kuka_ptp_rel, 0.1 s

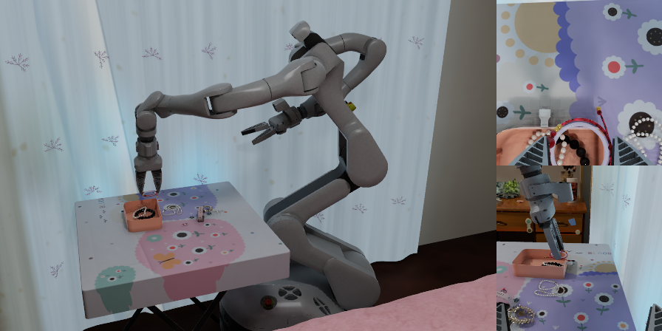R joints -156 -4 3 -152 -4 25 11, 210 -143 244, 89 29 -34, 32 -95 2, 119. L joints -28 27 90 -71 -31 51 -53, 605 58 94, 7 -27 -96, -96 -27 1, 54. Base. Camera 278 1844 844, -3 -94 -34, -100 3 0

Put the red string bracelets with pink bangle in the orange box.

L: PTP_REL {A1 -0.01, A2 -0.49, A3 0.61, A4 4.08, A5 0.81, A6 -2.45, A7 -1.27}
L: GRIP(43.1)
